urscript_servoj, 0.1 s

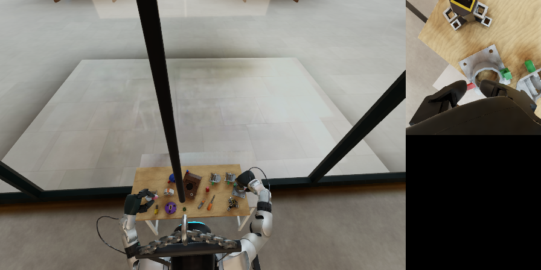R joints -40 -54 13 43 -55 -42 19, 349 -274 124, -12 -2 -99, 75 65 -10, 18, tips -26 67 124, -25 93 122, -58 39 53. L joints 0 20 29 -15 16 -18 -25, 276 192 208, 40 -77 -50, 71 -9 70, 13, tips 12 72 123, 11 87 122, 46 35 50. Camera -75 -17 1056, 66 -4 -75, -5 -100 1
servoj([-0.6962, -0.9400, 0.2284, 0.7461, -0.9566, -0.7322, 0.3271]) # right
rq_move(206) # right
set_thumb([-0.026, 0.067, 0.124]) # right
set_index([-0.025, 0.093, 0.122]) # right
set_middle([-0.058, 0.039, 0.053]) # right
servoj([0.0076, 0.3474, 0.5096, -0.2568, 0.2805, -0.3161, -0.4409]) # left
rq_move(220) # left
set_thumb([0.012, 0.072, 0.123]) # left
set_index([0.011, 0.087, 0.122]) # left
set_middle([0.046, 0.035, 0.050]) # left

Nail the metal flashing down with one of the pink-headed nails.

servoj([-0.6899, -0.9336, 0.2364, 0.7574, -0.9698, -0.7291, 0.3061]) # right
rq_move(216) # right
set_thumb([-0.026, 0.066, 0.124]) # right
set_index([-0.026, 0.093, 0.122]) # right
rq_move(255) # left
